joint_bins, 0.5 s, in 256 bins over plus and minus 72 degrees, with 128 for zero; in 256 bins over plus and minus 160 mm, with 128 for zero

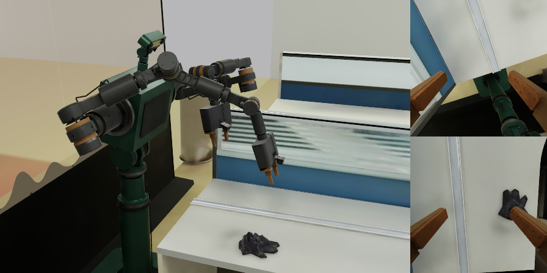R joints 38 121 72 49 26 52 11, 632 -93 203, 32 -3 -95, -1 -100 3, 72. L joints -30 96 -7 -99 -98 92 -87, 381 50 260, 18 -5 -98, -33 -94 -1, 72. Base. Camera 951 -1670 939, -33 88 -34, 94 35 0

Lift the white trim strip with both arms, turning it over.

109 130 118 101 125 139 138 255 135 135 136 131 133 122 117 255 128 128 128
